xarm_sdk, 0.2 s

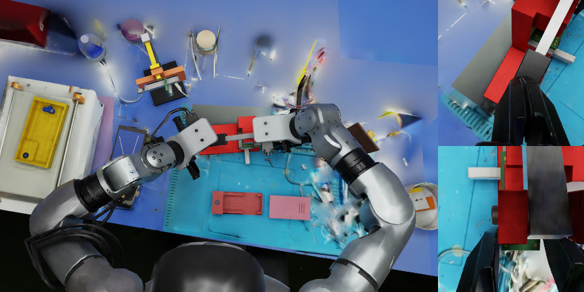R 296 -108 52, -5 37 -93, 99 10 -2, 33. L 282 28 85, 39 -60 -70, -85 -53 -2, 0. Camera 159 8 873, 14 0 -99, 4 -100 1
right.set_servo_cartesian([296.0, -108.1, 52.2, -178.9, -22.0, 95.3])
right.set_gripper_position(346)
left.set_servo_cartesian([282.0, 28.2, 85.1, -178.7, -45.4, -59.0])
left.set_gripper_position(0)

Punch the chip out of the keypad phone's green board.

right.set_servo_cartesian([296.0, -108.3, 52.2, -178.8, -22.0, 95.3])
right.set_gripper_position(186)
left.set_servo_cartesian([276.9, 32.1, 101.0, -179.3, -44.9, -59.5])
